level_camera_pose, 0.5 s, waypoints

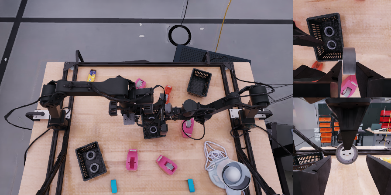R 22 876 302, -100 0 -1, -1 0 100, 48. L -31 861 302, 17 98 0, -98 17 -1, 18. Camera 1060, 2 92 40, 100 -3 0
R505719325400500499499500600048 L492715326517598500402517499018

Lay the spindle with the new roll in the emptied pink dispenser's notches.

R519717326400496499499500600035 L492715326517598500402517499000
